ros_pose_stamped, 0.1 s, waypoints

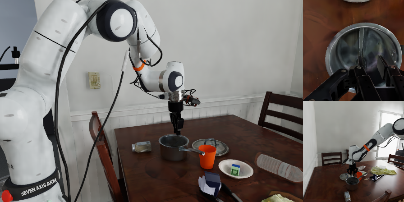R 630 -43 130, 3 -5 -100, -54 -84 3, 29. Camera -125 -592 527, 70 67 -24, 69 -73 -3
pose: {position: {x: 0.6304, y: -0.0432, z: 0.1304}, orientation: {x: 0.959, y: -0.283, z: 0.020, w: 0.020}}
gripper: {position: 0.0286}

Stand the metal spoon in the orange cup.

pose: {position: {x: 0.6417, y: -0.0447, z: 0.0852}, orientation: {x: 0.959, y: -0.283, z: 0.018, w: 0.025}}
gripper: {position: 0.0277}
